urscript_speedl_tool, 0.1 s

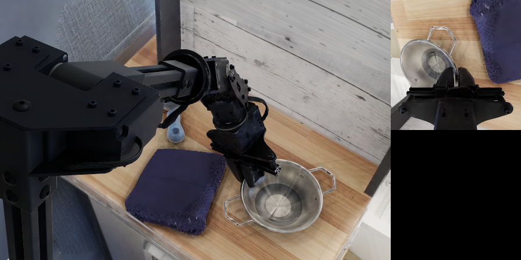R 67 583 316, 32 92 -22, -71 39 59, 5. Camera 621, 0 84 55, 100 0 0

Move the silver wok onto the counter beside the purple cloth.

speedl(in_tool([-0.002, 0.007, 0.022, 0.00, 0.00, 0.00]), a=5)
rq_move(255)
